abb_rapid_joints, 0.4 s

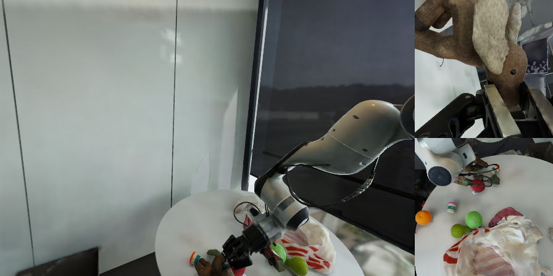R joints 0 12 17 -141 88 124 -133, 423 312 166, -2 88 -48, -96 11 25, 30. Camera 2 529 639, 94 -32 -14, -32 -95 7
MoveAbsJ [-0.5,12.1,16.7,-140.8,87.6,124.3,-132.8], vmax, fine, tool0;
g_MoveTo 30.1;

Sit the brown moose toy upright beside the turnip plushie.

MoveAbsJ [-0.4,13.8,16.7,-139.6,87.3,124.8,-132.8], vmax, fine, tool0;
g_MoveTo 0.0;
